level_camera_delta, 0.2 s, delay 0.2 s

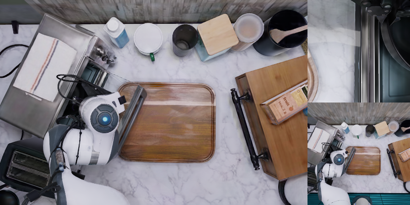R -259 977 36, -37 91 17, -82 -41 40, 4. Camera 1058, 0 100 4, 100 0 0

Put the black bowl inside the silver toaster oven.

R499504502501499499529
